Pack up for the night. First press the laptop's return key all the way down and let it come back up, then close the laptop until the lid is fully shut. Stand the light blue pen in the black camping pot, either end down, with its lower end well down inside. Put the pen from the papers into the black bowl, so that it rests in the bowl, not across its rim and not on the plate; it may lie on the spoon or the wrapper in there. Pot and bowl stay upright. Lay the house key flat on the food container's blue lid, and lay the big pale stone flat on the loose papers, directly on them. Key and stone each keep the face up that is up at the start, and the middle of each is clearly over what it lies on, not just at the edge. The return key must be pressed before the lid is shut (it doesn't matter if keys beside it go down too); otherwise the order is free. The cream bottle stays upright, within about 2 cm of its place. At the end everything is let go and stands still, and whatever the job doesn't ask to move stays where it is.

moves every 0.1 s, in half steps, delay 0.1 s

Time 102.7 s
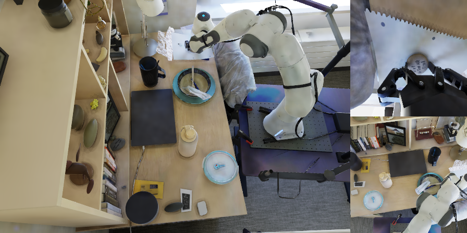C563 R539802535492597525404500472074e597676437

R502502496500500500512
R502476498
R502450498
R504412498
R510380493
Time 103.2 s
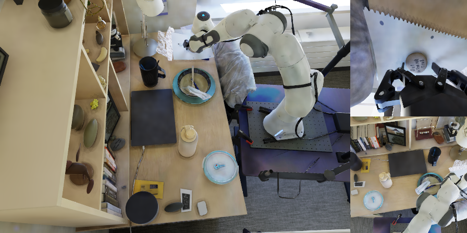C563 R537800535491596525404499472089e598675437

R515372489
R519378487498500494500
R523418483497500492500
R525456482499500492500
R525484484499500492500
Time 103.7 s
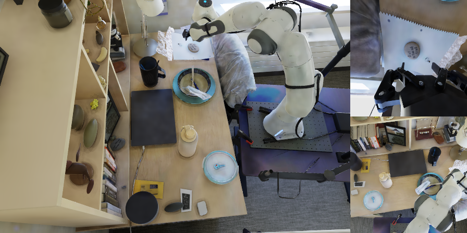C563 R536781536489596524404496472089e603667433

R527498486501500490500
R527500486501500490500
R525498488501500492500
R523496488501502492500
R523494490501502492500
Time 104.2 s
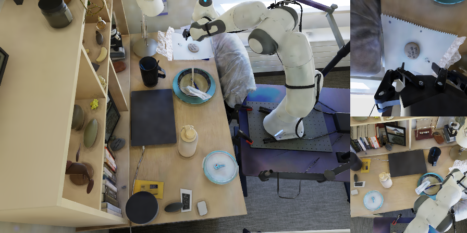C563 R536780536489596524404497471089e603666433

R523494490501502492500
R523494490501502492500
R523494490501502492500
R523494490501502492500
R519494491500502494500
R513492489
R507492492
R506494494
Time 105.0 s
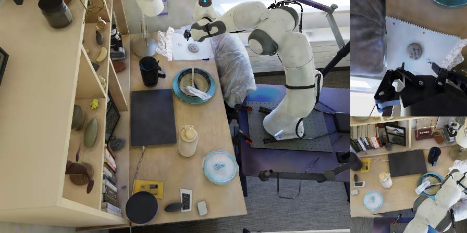C563 R538780535492597525404500471089e603666432

R506496496
R504496496
R504496496
R504496496
R504496496
R502496496
R502494498
R502494498
R502494498
R502494498
R502496498
R502496498
R502498498
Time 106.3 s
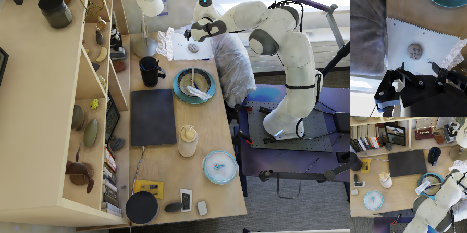C563 R539780535493597524404500471089e603665432

hold
hold
hold
hold
hold
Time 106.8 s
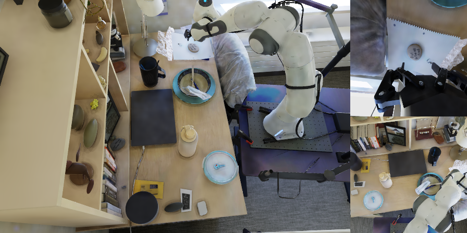C563 R539780535493597524404500472089e603665432

hold
hold
hold
hold
hold
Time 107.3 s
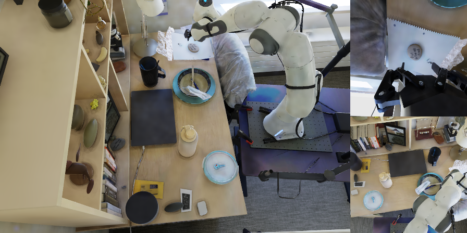C563 R539780535493597524404500472089e603665432

done
